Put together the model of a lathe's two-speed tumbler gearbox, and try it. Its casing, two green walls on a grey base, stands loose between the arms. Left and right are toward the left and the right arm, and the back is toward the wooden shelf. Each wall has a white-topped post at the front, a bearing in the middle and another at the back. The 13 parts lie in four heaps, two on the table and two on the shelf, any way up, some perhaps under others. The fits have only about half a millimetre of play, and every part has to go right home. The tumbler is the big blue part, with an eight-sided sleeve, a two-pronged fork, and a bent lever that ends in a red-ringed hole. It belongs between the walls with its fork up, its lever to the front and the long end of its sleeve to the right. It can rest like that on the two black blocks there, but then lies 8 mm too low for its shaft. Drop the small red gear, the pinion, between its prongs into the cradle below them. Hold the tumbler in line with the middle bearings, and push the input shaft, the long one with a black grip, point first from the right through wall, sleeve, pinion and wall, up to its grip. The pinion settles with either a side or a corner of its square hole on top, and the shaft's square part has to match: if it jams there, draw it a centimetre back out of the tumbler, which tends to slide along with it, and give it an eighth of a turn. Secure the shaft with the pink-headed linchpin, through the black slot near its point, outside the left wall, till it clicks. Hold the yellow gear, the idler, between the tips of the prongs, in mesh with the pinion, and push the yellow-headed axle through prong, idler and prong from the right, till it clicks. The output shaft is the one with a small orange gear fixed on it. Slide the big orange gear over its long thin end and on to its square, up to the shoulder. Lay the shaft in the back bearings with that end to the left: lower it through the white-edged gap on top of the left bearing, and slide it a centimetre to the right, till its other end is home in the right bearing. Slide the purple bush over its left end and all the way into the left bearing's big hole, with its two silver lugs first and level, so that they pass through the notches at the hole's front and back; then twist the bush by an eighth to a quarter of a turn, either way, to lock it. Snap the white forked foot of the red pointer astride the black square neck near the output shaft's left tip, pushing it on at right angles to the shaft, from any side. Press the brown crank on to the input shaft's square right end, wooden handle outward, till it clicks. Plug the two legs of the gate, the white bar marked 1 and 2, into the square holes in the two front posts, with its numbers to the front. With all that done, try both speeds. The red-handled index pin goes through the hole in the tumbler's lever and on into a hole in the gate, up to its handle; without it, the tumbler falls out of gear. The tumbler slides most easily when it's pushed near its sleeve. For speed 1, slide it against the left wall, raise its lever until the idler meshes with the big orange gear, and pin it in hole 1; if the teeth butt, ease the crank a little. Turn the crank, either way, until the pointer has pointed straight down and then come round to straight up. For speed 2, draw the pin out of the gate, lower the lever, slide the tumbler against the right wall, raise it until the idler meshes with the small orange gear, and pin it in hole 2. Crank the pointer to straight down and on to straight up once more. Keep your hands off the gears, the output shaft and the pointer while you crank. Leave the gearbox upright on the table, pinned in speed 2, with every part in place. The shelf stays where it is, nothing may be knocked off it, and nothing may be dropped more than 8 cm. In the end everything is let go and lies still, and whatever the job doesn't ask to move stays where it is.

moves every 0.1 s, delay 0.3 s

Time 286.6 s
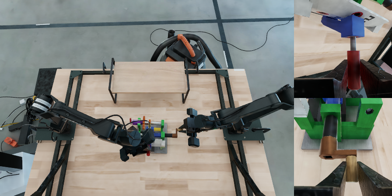C564 R538739318428569505505498600013 L501723289564575482574446540015

L499497503496500500490
L500496503495500500490
L500496503495500500490
hold
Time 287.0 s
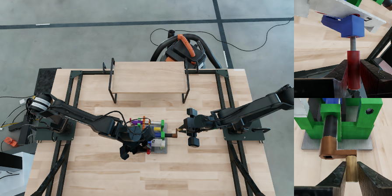C564 R538739318428569505505498600013 L501722290563574477575450543015

hold
hold
hold
hold
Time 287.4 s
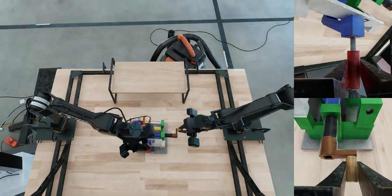C564 R538739318428569505505498600013 L501721291563573473575452546015

L500501501
L500503503
L500504503
L500502503
L500503503
L500504503
L500504504
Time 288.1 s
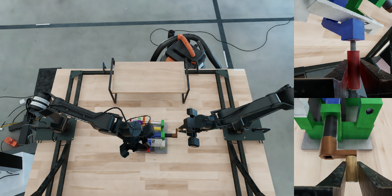C564 R538739318428569505505498600013 L501722292563573474575452546015

L501503503
L500504503
L500504503
L500505504
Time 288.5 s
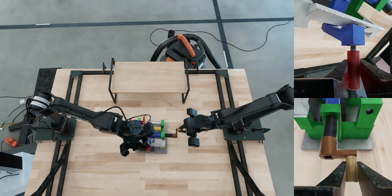C564 R538739318428569505505498600013 L501723293563573473575452546015

L500504503
L500503502
hold
hold
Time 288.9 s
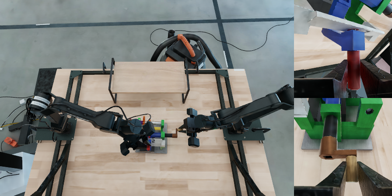C564 R538739318428569505505498600013 L501723294563573473575452546015

hold
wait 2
R500494498 L500501500500500500526
R500488495 L500501500500500500526
R499484489 L500501501501500500520
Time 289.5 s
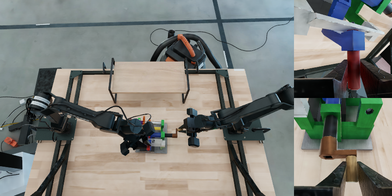C564 R538739318428569505505498600013 L501724294563572472575452546015

R500484484
R499489479 L493490502
R498495476 L486483505
R499504479 L477486512503501497500
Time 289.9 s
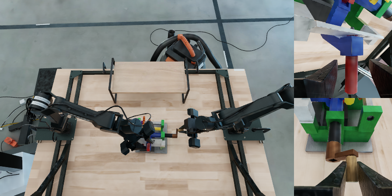C564 R538735316428569506506497600013 L501724294563573474575452546039

R499509481 L471493516506502494500
R499508488 L476498514506502494500
R499510492 L477501515507502494500
R499514494 L474505518509502492500
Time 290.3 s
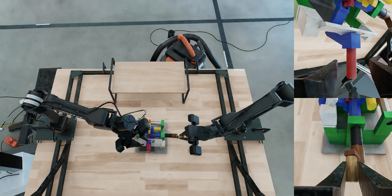C564 R538734307428569505505498600014 L494720297565572474574449544039

R499516495 L471507520509502492500
R499515500 L471507520510502492500
R499515503 L470507520510502492500
R500516504 L469507520510502493500
